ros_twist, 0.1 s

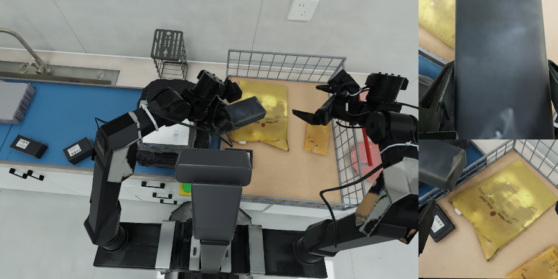R 357 -255 350, 58 64 -50, 74 -67 -1, 106. L 334 -43 276, 31 -62 -72, -87 -49 5, 73. Camera -41 2 936, 41 3 -91, 6 -100 0

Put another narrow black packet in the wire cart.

right_twist: {linear: {x: 0.000, y: 0.000, z: 0.000}, angular: {x: 0.00, y: 0.00, z: 0.00}}
right_gripper: {position: 0.106}
left_twist: {linear: {x: -0.087, y: -0.240, z: -0.127}, angular: {x: -0.10, y: -0.08, z: -0.65}}
left_gripper: {position: 0.031}
